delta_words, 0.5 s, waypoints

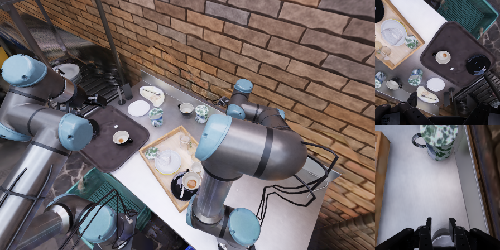R 232 838 653, -5 100 6, 75 0 66, 34. L -364 526 506, 3 87 49, -100 2 3, 88. Camera 958, 0 79 62, 100 -1 0

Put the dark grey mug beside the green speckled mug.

R right 107 down 4 near 43 tipnear 4 ccw 45 tipright 8 open 1
